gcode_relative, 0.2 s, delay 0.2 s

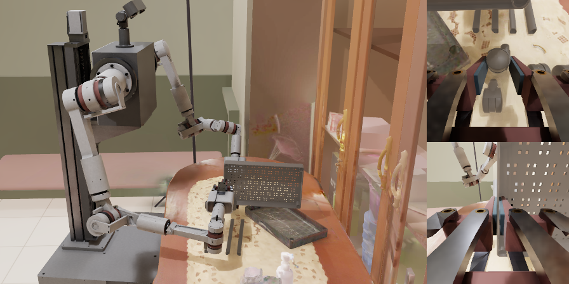R 393 -195 150, 1 100 0, 100 -1 -1, 3. L 421 -129 29, -1 -67 -75, -100 2 0, 31. Camera 510 -1778 889, -9 93 -34, 100 10 0

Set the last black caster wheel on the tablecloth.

T1 G91 G1 X0.0 Y0.0 Z0.0 A0.0 B0.0 C0.0 S0.0
T2 G91 G1 X-0.6 Y0.5 Z-1.2 A0.2 B0.0 C-0.1 S45.7
